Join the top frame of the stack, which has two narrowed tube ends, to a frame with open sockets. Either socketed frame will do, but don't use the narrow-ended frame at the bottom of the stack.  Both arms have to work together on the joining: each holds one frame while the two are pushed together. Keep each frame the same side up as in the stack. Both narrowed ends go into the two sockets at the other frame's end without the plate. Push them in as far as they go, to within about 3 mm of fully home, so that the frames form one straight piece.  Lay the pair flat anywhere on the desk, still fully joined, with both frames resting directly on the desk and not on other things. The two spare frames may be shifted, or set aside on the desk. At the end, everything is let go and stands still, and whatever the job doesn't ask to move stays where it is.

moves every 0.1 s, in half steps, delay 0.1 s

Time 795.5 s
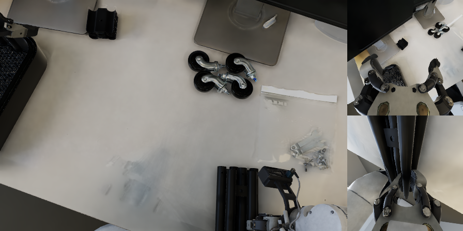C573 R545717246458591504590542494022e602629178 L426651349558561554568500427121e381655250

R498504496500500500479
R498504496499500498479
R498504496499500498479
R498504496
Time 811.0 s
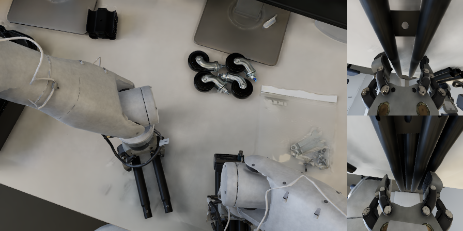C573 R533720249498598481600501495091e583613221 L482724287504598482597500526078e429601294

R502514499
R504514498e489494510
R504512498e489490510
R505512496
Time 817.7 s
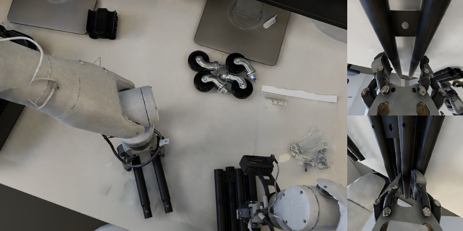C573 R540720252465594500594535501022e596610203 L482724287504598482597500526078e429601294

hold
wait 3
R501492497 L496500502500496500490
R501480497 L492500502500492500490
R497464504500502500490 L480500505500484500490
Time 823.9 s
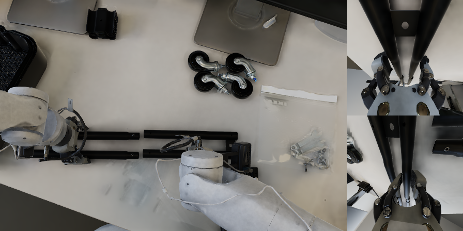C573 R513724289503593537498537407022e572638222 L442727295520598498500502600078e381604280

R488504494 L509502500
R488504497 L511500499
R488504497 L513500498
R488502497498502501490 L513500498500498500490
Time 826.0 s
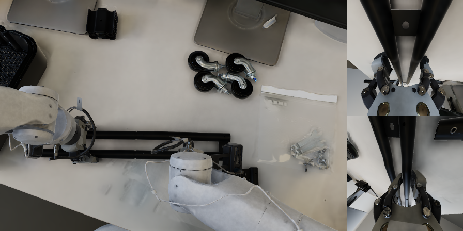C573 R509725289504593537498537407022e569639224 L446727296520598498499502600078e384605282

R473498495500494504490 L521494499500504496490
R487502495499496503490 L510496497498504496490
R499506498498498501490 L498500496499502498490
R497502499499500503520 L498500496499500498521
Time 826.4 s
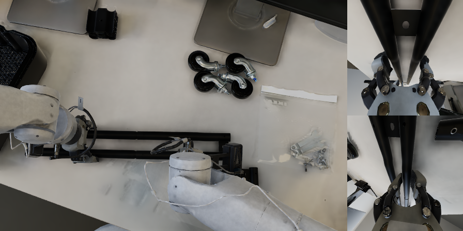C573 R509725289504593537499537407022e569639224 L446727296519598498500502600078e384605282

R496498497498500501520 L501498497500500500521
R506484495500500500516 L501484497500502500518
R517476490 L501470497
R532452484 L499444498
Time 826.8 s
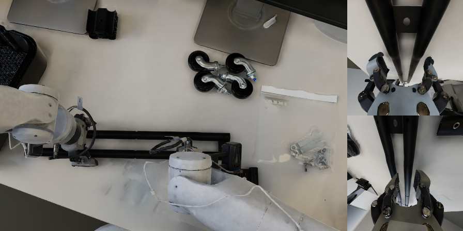C573 R509722289503592538499538407040e570638223 L447725296520598498501502600098e382604281

R540432481 L499424498
R539432488 L504426503e455492462
R532444489 L504438503e461498465
R522466490 L502460499
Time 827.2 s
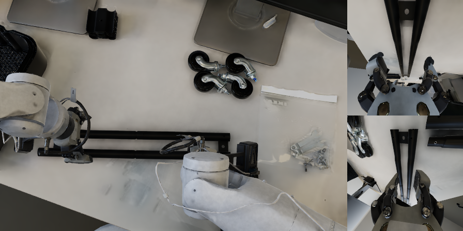C573 R515709286503593538499538407040e578632221 L446712296519598498501502600098e375601276

R516480492 L502474499
R510496493 L500488500
R509502496
R506506495
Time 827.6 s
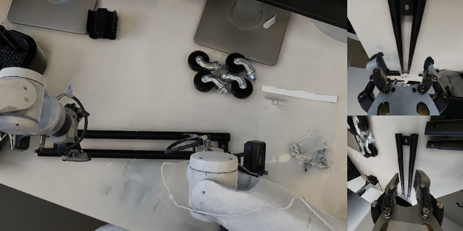C573 R517704286503592538499538408040e580629219 L447707296520598498501502600098e373601273

R506506495
R506506495
R506506495
R505506496
R501504497
R501504497
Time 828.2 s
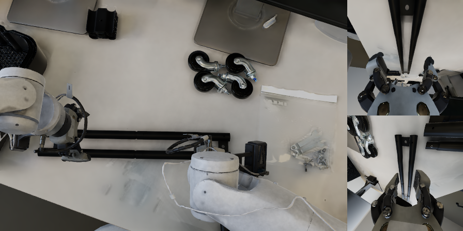C573 R517705285503593538499538407040e581629219 L447707296520598498501502600098e372601273

hold
hold
hold
hold
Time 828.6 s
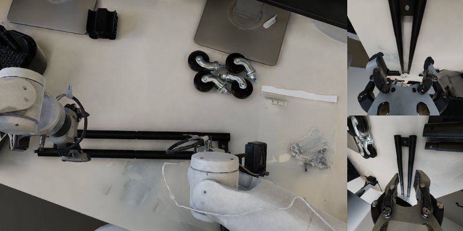C573 R517705285503593537499537407040e581629219 L447707296520598498501502600098e372601273

hold
hold
hold
hold
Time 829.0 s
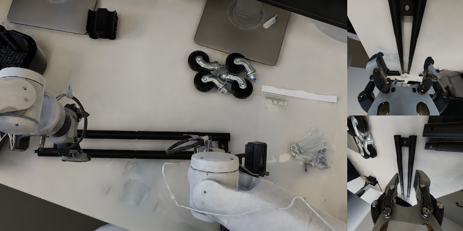C573 R517705285503593537499537407040e581629219 L447707296520598498501502600098e372601273

hold
hold
hold
hold
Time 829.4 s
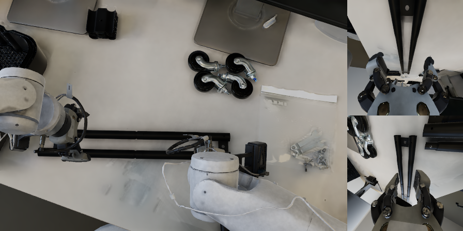C573 R517705285503593537499537407040e581629219 L447707296520598498501502600098e372601273

done
